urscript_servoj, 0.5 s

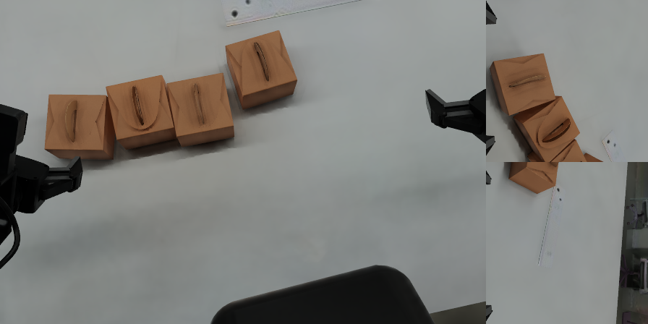R joints 23 -11 -26 -151 0 69 42, 359 -319 208, 77 25 -58, 28 -96 -3, 107. L joints 8 44 17 -143 51 88 -2, 373 289 187, 55 -23 -80, -46 -88 -6, 102. Camera 148 39 1050, 17 -4 -98, -20 -98 0
servoj([0.3943, -0.1983, -0.4583, -2.6303, -0.0033, 1.2129, 0.7322]) # right
rq_move(0) # right
servoj([0.1352, 0.7649, 0.2912, -2.4907, 0.8883, 1.5284, -0.0405]) # left
rq_move(11) # left

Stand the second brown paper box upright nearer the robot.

servoj([-1.0204, 0.9482, -0.9394, -1.9355, 1.6672, 1.5604, 0.4598]) # left
rq_move(12) # left
